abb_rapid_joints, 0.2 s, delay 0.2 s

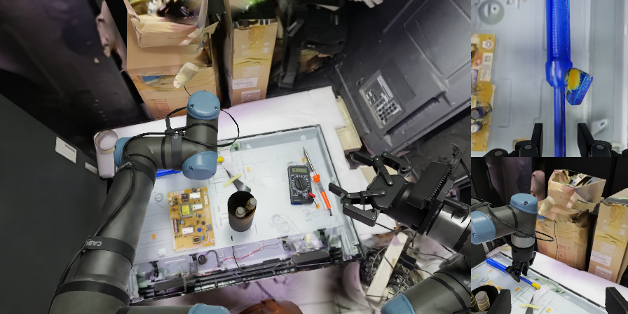R joints -74 -75 -136 8 111 -9, 488 -205 373, 74 57 -35, 61 -79 0, 87. L joints -99 -130 -75 -68 100 -102, 693 104 62, 0 20 -98, 100 5 1, 36. Camera 307 44 921, 41 -7 -91, -18 -98 0
T_ROB_R: MoveAbsJ [-74.3,-75.1,-135.7,7.5,111.1,-8.5], vmax, fine, tool0;
T_ROB_R: g_MoveTo 87.0;
T_ROB_L: MoveAbsJ [-99.2,-129.7,-75.0,-67.9,99.8,-102.5], vmax, fine, tool0;
T_ROB_L: g_MoveTo 36.0;

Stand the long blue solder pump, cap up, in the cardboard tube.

T_ROB_R: g_MoveTo 87.5;
T_ROB_L: MoveAbsJ [-99.2,-130.4,-75.1,-67.3,99.7,-102.5], vmax, fine, tool0;
T_ROB_L: g_MoveTo 36.4;
